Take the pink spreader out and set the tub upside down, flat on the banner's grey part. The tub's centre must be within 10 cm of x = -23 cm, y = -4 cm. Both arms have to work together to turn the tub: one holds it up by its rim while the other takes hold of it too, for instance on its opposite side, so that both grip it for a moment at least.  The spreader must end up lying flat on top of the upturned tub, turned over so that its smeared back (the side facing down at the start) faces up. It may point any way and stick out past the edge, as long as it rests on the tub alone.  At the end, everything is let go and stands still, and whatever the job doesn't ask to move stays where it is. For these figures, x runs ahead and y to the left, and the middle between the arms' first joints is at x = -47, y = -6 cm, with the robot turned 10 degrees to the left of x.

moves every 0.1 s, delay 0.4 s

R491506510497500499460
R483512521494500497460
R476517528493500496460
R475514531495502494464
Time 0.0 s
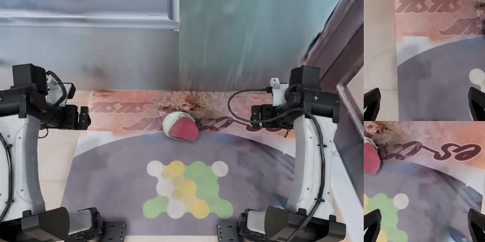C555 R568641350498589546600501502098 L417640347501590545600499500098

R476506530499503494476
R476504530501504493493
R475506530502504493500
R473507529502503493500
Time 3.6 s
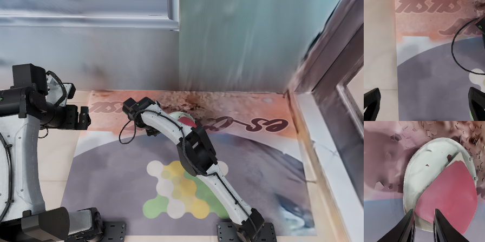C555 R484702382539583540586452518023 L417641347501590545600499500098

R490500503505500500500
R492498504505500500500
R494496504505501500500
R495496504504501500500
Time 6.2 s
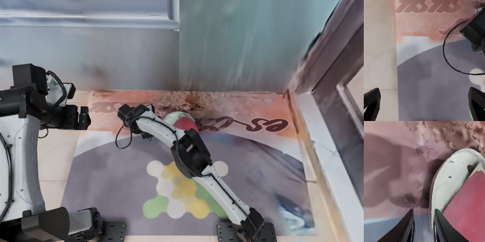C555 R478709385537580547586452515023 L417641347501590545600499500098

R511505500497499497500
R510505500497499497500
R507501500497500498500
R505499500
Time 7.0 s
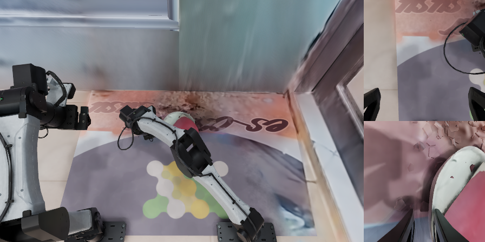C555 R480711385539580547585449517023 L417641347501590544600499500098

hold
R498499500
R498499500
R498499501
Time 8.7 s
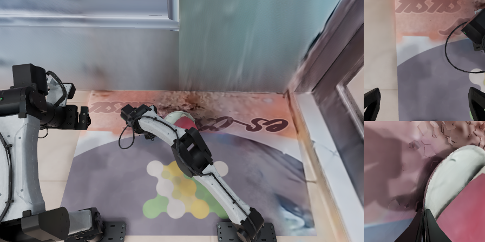C555 R481711385539580546584449517004 L417641347501590544600499500098

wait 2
R501492498500499499497 L504506513503498497460
R501483498500498498497 L508513526506496493460
R502483498 L507512522505496493479
R504473494501493499497 L514514522504496490500
R505463490503489500497 L518515528506495488500
R507457486503486499497 L521518529507495486500
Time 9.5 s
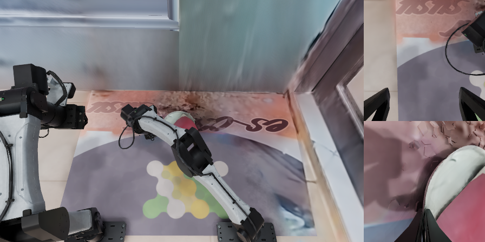C555 R481711385539580545584449517004 L416642350500588547600499501068

R506457485504483499497 L524522527505495484500
R506464483504480499496 L526523527505495483500
R507473484503482497497 L524519523504496484500
R509478483502481496497 L527522520503496483500
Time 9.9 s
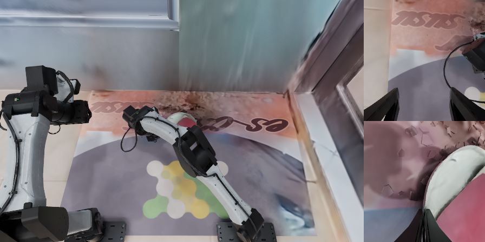C555 R483709382538581545583449523004 L419646359504585553599492506057

R509481484502481497496 L529523521504496482500
R509480484502481497497 L530523519503496482500
R509478485503481498497 L532525516502497481500
R509479484503480498497 L534526515502497480500
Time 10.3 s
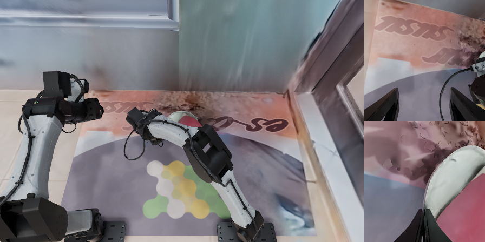C555 R486703376528581552579450536004 L425654367512580559597478510057

R508481485503481498497 L532525512501498481500
R508482485503481498497 L534526508499498480500
R509483485503480498497 L537526506499498479500
R508484486502482498497 L535523504499499481500
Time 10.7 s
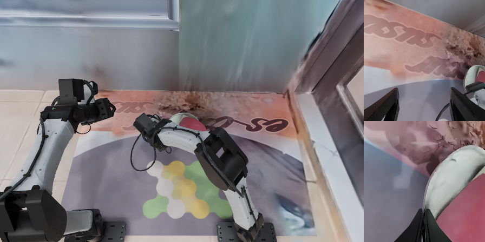C555 R489702370518581556571450549004 L434661374522573565592462511057

R509483488502482498497 L536524499497500480500
R510484489503481499497 L537524497498500479500
R509485490503483499497 L535522495497501481500
R511485491503483499497 L537523489495501481500
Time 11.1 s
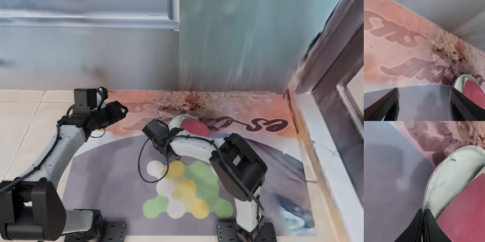C555 R492701365509581558563450560004 L442668378531566568585448512057

R511486492503482499497 L538521487495501480500
R511487492502483499497 L536519486495502481500
R510486492502483500497 L535520482494502481500
R509487493503483500497 L536519478494502481500
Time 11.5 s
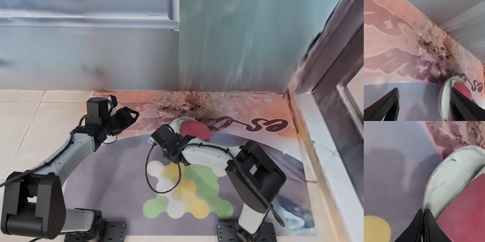C555 R496699358496581558549451572004 L454677377543559569572432513057

R509487493503483501497 L536518476493503482500
R508488494503484500497 L534517473492503482500
R507488494503484500497 L533515472492503483500
R506489495503485501497 L531514472491504484500
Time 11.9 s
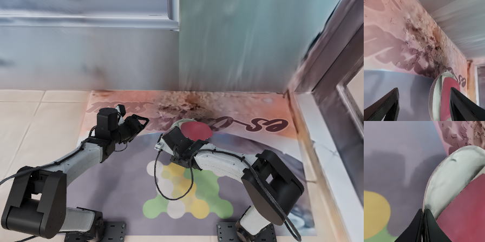C555 R499698355488582556538451579004 L463682374552552568561422513057

R503489498503489501497 L522510480492503488500
R502489498502490501497 L518507482493502490500
R501490498502491501497 L517504483495502491500
R503490498502491501497 L516504482496503491500
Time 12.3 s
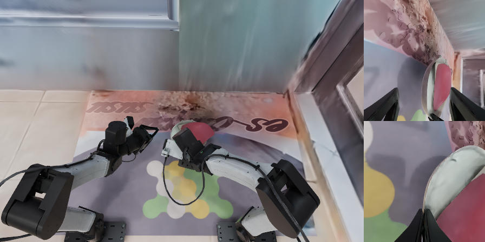C555 R503697351480582554526452583004 L474687365562544564547413514057

R503491498502492501497 L512503486496502493500
R502491499502493501497 L510504488496502494500
R502492499502494501497 L510503489497502495500
R501492500502495501497 L509503490498502496500
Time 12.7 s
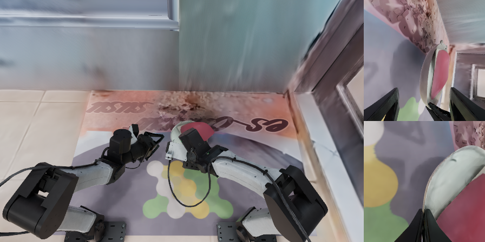C555 R505696349475582552518451586004 L480690359569541560538409519057

R502492500502496501497 L509503491498502496500
R501492500502496501497 L508502492498502496500
R502492500502496501497 L508502492498502497500
R501492501502497501497 L506502494
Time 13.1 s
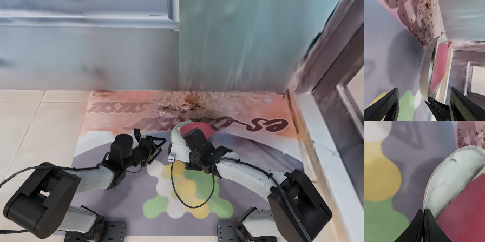C555 R506696348471582550513451587004 L482690355572538558532408521057

R500492502502498501497 L504501497
R499492502 L502500499
R500493502 L502500499
R500493502 L502500499
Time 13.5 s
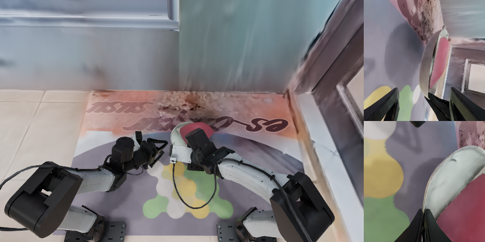C555 R507696347469581549510451587004 L484691352574537556529407523057

R500493502 L502499499
R499496502 L502500498
R499497502 L502500498
R499497502 L502500498
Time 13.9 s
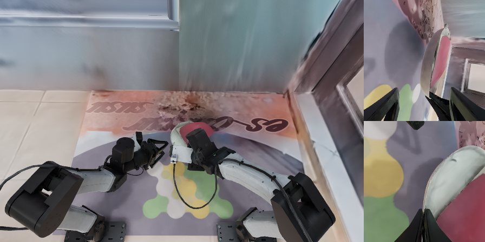C555 R507695347468581549509451587004 L485691352574537556529407523057

R499497502
R499497502
R499497501
R499497501
